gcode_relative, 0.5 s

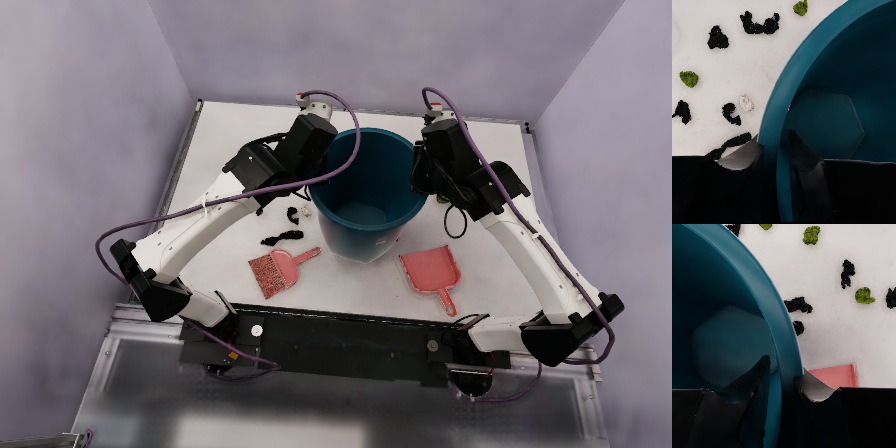R 302 -127 301, 74 17 -66, 15 -98 -8, 12. L 302 86 309, 78 -16 -61, -13 -99 10, 11. Camera -161 19 947, 46 3 -89, 8 -100 1

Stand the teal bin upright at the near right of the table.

T1 G91 G1 X-0.3 Y0.2 Z0.5 A-0.1 B-0.1 C0.0 S0.0
T2 G91 G1 X0.4 Y-0.5 Z0.5 A0.0 B0.2 C0.1 S0.0
